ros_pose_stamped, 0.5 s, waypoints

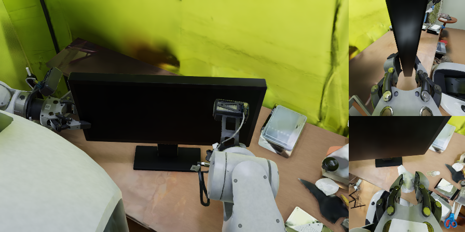R 420 -193 215, 68 18 -71, 22 -98 -4, 30. L 430 174 184, 27 -94 -19, -96 -27 -1, 31. Camera -44 -228 863, 62 22 -76, 33 -94 0
right_pose: {position: {x: 0.4195, y: -0.1929, z: 0.2154}, orientation: {x: -0.920, y: -0.092, z: -0.377, w: 0.061}}
right_gripper: {position: 0.0296}
left_pose: {position: {x: 0.4295, y: 0.1743, z: 0.1836}, orientation: {x: 0.614, y: -0.468, z: 0.510, w: 0.379}}
left_gripper: {position: 0.0308}

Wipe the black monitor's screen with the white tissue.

right_pose: {position: {x: 0.3836, y: -0.1557, z: 0.1490}, orientation: {x: -0.936, y: -0.085, z: -0.339, w: 0.039}}
right_gripper: {position: 0.0239}
left_pose: {position: {x: 0.4295, y: 0.1743, z: 0.1836}, orientation: {x: 0.613, y: -0.469, z: 0.510, w: 0.379}}
left_gripper: {position: 0.0247}
